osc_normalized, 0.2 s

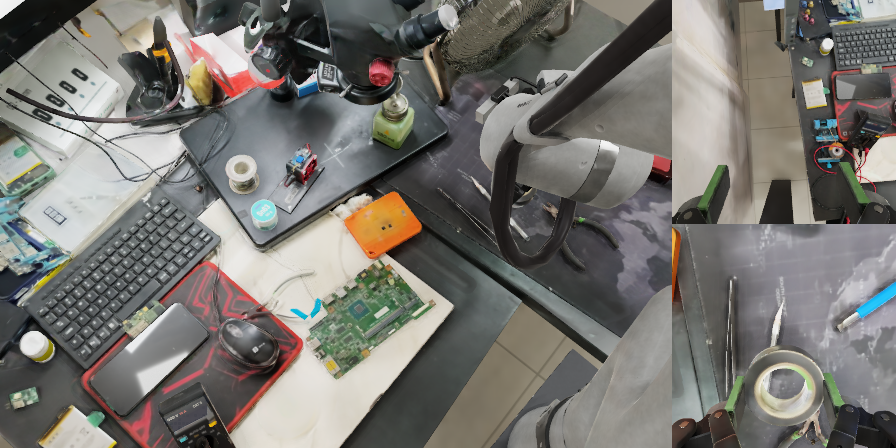R 296 -569 66, 18 1 -98, 4 -100 0, 69. L 347 236 387, 47 3 -88, 0 -100 -3, 91. Camera 136 -3 958, 31 -32 -89, -72 -70 0

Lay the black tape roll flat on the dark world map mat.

[-0.019, -0.184, -0.002, 0.006, 0.004, -0.092, 0.36, 0.000, 0.000, 0.000, 0.000, 0.000, 0.000, -1.00]
